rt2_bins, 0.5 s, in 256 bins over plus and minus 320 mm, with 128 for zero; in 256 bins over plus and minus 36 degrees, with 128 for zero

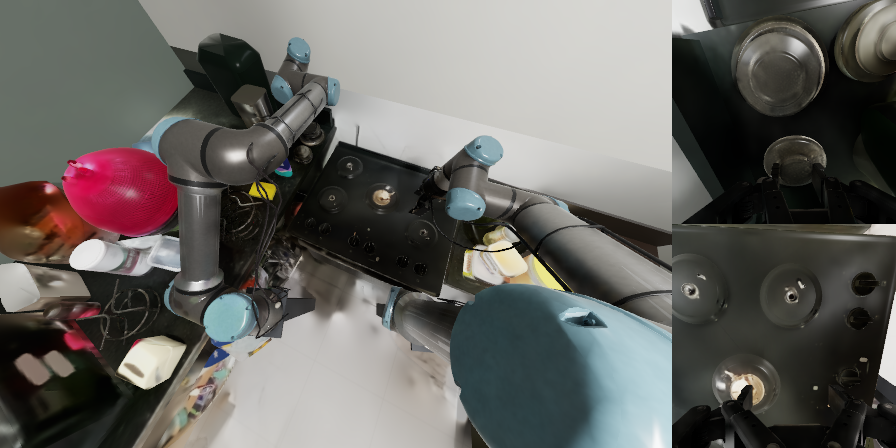R 427 -241 196, 6 19 -98, -95 31 1, 83. L 873 309 218, 21 37 -91, -87 50 1, 39. Camera 68 8 855, 36 7 -93, 7 -100 -4

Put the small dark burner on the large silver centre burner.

0 128 128 128 128 128 128 12 128 129 104 128 128 128 184
